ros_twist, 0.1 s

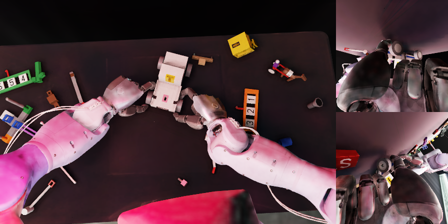R 444 -41 23, 25 59 -77, -91 42 3, 50, tips -57 -59 201, -53 -120 202, -28 -75 101, -8 -76 93, 11 -84 84. L 489 65 26, 15 -43 -89, 84 -42 35, 50, tips -53 66 198, -51 126 197, -28 79 96, -7 80 91, 12 87 82. Camera 240 24 946, 20 -2 -98, -11 -99 0

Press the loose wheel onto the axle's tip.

right_twist: {linear: {x: -0.021, y: -0.067, z: 0.194}, angular: {x: 0.00, y: 0.00, z: 0.00}}
right_gripper: {position: 0.053}
right_thumb: {thumb_x: 0.000, thumb_y: 0.000, thumb_z: 0.000}
right_index: {index_x: 0.000, index_y: 0.000, index_z: 0.000}
right_middle: {middle_x: 0.000, middle_y: 0.000, middle_z: 0.000}
right_ring: {ring_x: 0.000, ring_y: 0.000, ring_z: 0.000}
right_little: {little_x: 0.000, little_y: 0.000, little_z: 0.000}
left_twist: {linear: {x: -0.025, y: 0.101, z: 0.166}, angular: {x: -0.18, y: 0.18, z: 0.21}}
left_gripper: {position: 0.053}
left_thumb: {thumb_x: 0.000, thumb_y: 0.000, thumb_z: 0.000}
left_index: {index_x: 0.000, index_y: 0.000, index_z: 0.000}
left_middle: {middle_x: 0.000, middle_y: 0.000, middle_z: 0.000}
left_ring: {ring_x: 0.000, ring_y: 0.000, ring_z: 0.000}
left_little: {little_x: 0.000, little_y: 0.000, little_z: 0.000}
